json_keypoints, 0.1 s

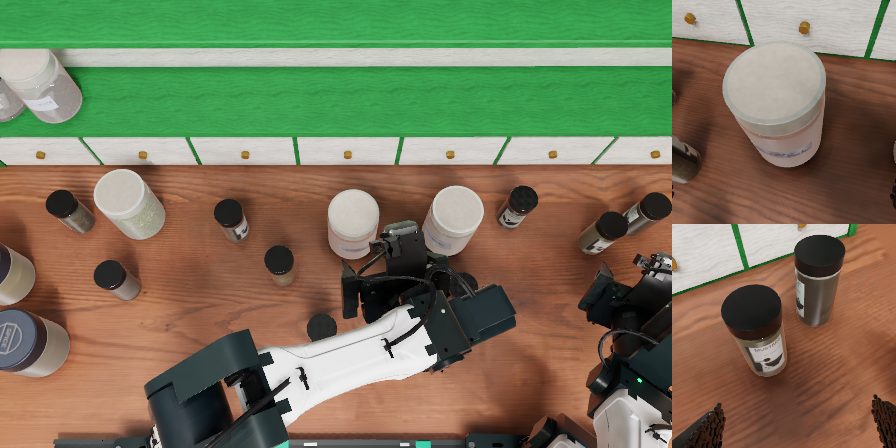R 250 -392 109, 79 -31 -53, -37 -93 1, 71. L 266 -28 143, 77 27 -58, 24 -96 -13, 102. Camera 31 32 906, 36 0 -93, 0 -100 0
{"right": {"points": [155.1, -354.0, 171.9, 266.6, -349.3, 108.5, 233.1, -434.2, 109.0]}, "left": {"points": [174.2, -60.0, 213.0, 281.0, -86.8, 135.5, 251.9, 30.8, 150.9]}}

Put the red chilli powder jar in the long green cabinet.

{"right": {"points": [146.0, -363.4, 145.4, 259.1, -336.9, 90.3, 242.9, -427.7, 90.6]}, "left": {"points": [173.4, -80.0, 202.8, 298.7, -90.6, 154.4, 249.4, 21.6, 157.4]}}
